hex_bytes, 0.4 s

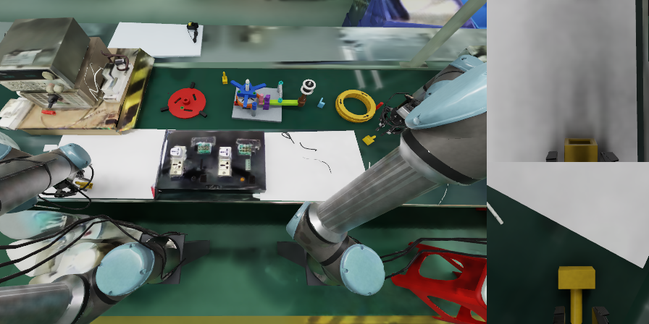R 603 684 426, -15 99 -9, -50 0 86, 24. L -656 732 197, 0 100 0, -3 0 -100, 37. Camera 753, 0 93 38, 100 0 0

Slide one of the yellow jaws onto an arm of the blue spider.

800800800800800800B937F97FA8248008008009D8
